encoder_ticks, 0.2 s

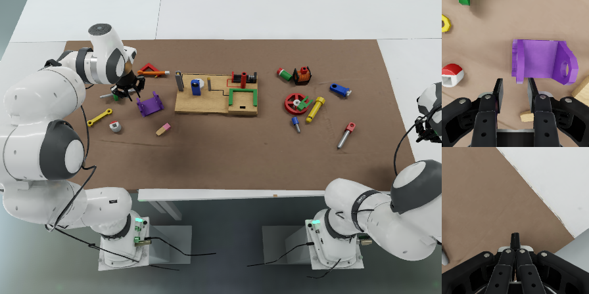R joints -27 -28 -20 -148 -11 121 6, 267 -705 142, 0 1 -100, -70 -72 -1, 0. L joints 1 -8 -13 -134 -2 126 -33, 485 381 118, -1 0 -100, 48 -88 -1, 33. Camera -179 1 1049, 42 2 -91, 0 -100 -2
1736,1726,1821,361,1923,3428,2115,0,2064,1953,1904,528,2023,3486,1673,33

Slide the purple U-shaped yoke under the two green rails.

1736,1726,1821,361,1923,3428,2115,0,2062,1988,1900,516,2028,3538,1680,32
